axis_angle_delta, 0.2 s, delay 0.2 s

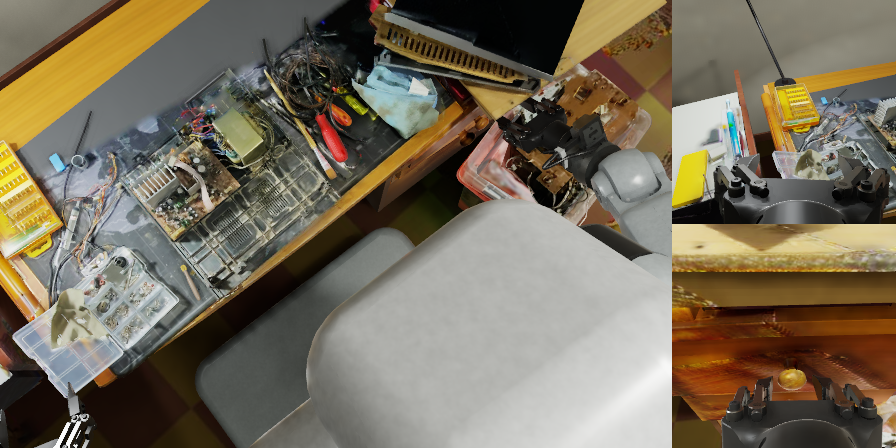R 276 -493 -94, 74 0 -67, 0 -100 0, 47. L 296 343 218, 79 -19 -58, -25 -97 -2, 89. Camera 97 18 1266, 14 -11 -98, -61 -80 0

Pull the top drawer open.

right position: 0.8 0.1 -0.7; rotation: -0.50 -0.46 0.73 0.1; gripper: 0.1
left position: 0.0 0.0 0.0; rotation: -0.28 -0.89 0.35 0.1
